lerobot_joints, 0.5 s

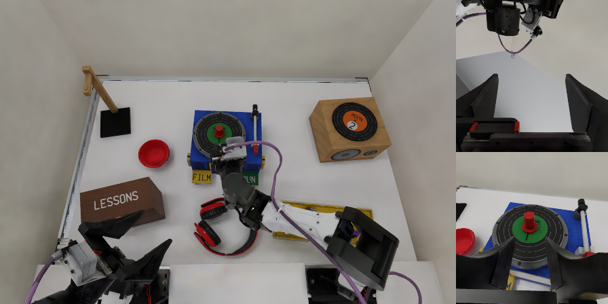R joints 58 107 59 43 49 3, 369 44 188, 99 16 -5, 16 -99 0, 45. L joints -14 0 39 -29 26 -17, 111 194 332, 75 -64 16, 66 72 -21, 88. Camera 35 49 887, 41 -2 -91, -1 -100 2
{"right_j1.pos": 57.7, "right_j2.pos": 107.0, "right_j3.pos": 59.3, "right_j4.pos": 43.5, "right_j5.pos": 48.7, "right_j6.pos": 2.9, "right_grip.pos": 51, "left_j1.pos": -13.8, "left_j2.pos": 0.0, "left_j3.pos": 38.7, "left_j4.pos": -28.6, "left_j5.pos": 26.3, "left_j6.pos": -16.9, "left_grip.pos": 99}

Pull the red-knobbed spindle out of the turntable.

{"right_j1.pos": 54.6, "right_j2.pos": 113.6, "right_j3.pos": 64.2, "right_j4.pos": 45.2, "right_j5.pos": 45.4, "right_j6.pos": 2.5, "right_grip.pos": 52, "left_j1.pos": -13.8, "left_j2.pos": 0.0, "left_j3.pos": 38.7, "left_j4.pos": -28.6, "left_j5.pos": 26.3, "left_j6.pos": -16.9, "left_grip.pos": 99}
